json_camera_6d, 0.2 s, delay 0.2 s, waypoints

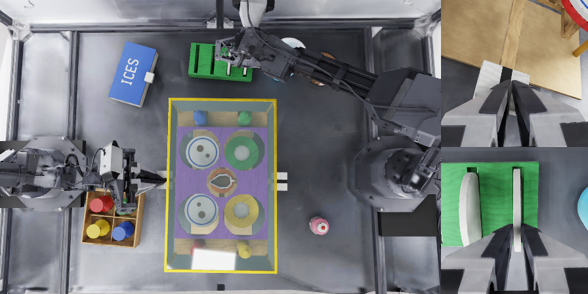R 68 -237 798, 3 -15 99, 100 7 -2, 6. L -152 86 761, 87 10 48, 15 88 -44, 0. Camera 865, -1 -9 -100
{"right": {"position": [0.068, -0.237, 0.798], "rotation": [0.069, -0.986, -0.152, 0.997, 0.074, -0.024], "gripper": 0.006}, "left": {"position": [-0.152, 0.086, 0.761], "rotation": [0.470, -0.456, -0.756, 0.146, 0.885, -0.443], "gripper": 0.000}}

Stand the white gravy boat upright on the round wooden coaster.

{"right": {"position": [0.070, -0.232, 0.772], "rotation": [0.072, -0.986, -0.151, 0.997, 0.076, -0.021], "gripper": 0.024}, "left": {"position": [-0.151, 0.087, 0.774], "rotation": [0.479, -0.455, -0.751, 0.150, 0.885, -0.441], "gripper": 0.000}}
